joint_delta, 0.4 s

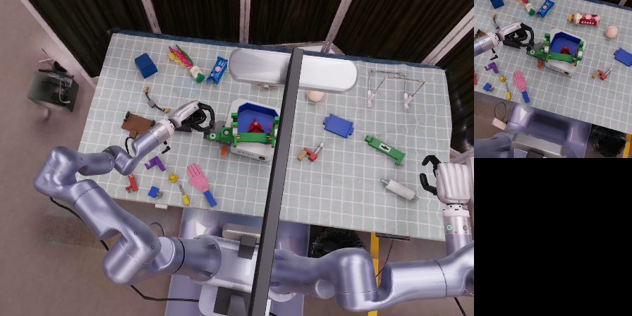R joints 16 -51 -16 -83 -82 99 21, 325 -474 270, 41 56 -72, 84 9 54, 23, tips -27 95 108, -47 115 136, -41 79 80, -55 82 68, -71 77 58. L joints -40 -70 -8 -87 86 45 -49, 419 151 176, -14 -95 -28, 99 -15 0, 15, tips 8 102 116, 29 112 145, 33 77 94, 46 80 80, 63 78 73. Camera 20 15 1177, 28 4 -96, 14 -99 0

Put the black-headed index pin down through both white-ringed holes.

R500500500500500500500502t500500500i500499500m500500500 L499477509533519502478485t500500500i500500500l500500500
